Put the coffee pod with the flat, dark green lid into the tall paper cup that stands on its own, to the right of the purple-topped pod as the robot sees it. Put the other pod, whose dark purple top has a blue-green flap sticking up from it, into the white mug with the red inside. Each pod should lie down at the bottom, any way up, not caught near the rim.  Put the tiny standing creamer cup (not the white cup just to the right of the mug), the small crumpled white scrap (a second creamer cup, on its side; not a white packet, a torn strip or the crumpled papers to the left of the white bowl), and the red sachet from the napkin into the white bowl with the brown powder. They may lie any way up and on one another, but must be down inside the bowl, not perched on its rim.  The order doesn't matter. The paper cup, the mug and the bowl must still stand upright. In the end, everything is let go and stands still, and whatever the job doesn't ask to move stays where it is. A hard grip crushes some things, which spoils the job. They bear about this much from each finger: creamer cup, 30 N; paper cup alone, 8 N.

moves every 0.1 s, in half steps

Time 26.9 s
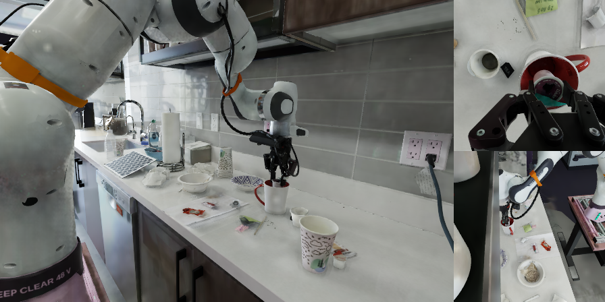C512 R548570455500600499440500580045e473456375

R499492504
R499494504
R499494504
R499494504
R499494504
R499494504
R501494503
R502496501
hold
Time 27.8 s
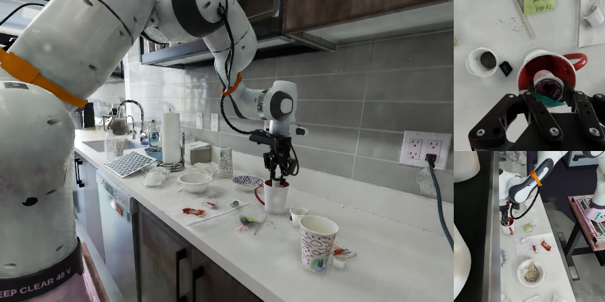C512 R548569456500600500440500580045e473456375

hold
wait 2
R499498497499500502514
R499498497499500502510
R499498497499500502510
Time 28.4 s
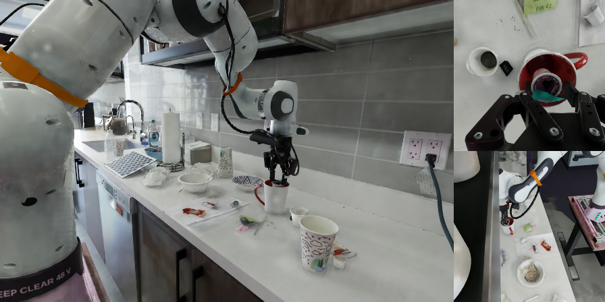C512 R548569456500600500440500580054e474456374

hold
R497480498
R497462498
R477440494499504502500
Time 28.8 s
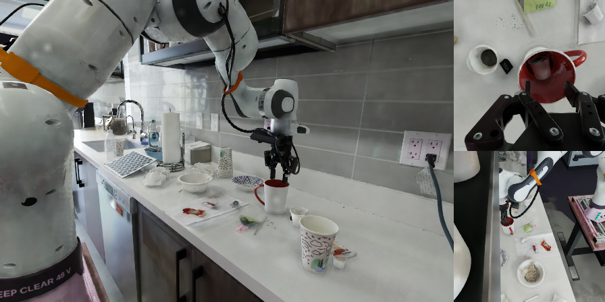C512 R549567457500600501440500580054e473455374

R455422489497508501500
R407442481496522502500
R363468471496534502500
R324508462496548502500
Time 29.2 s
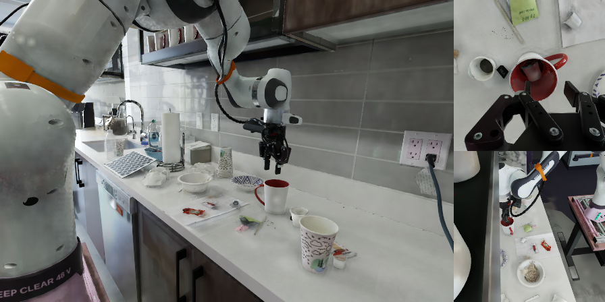C512 R540560458500600501450499587054e468450372

R304536456497556501500
R296550449499562502500
R298556442500564500500
R303554439500564500500
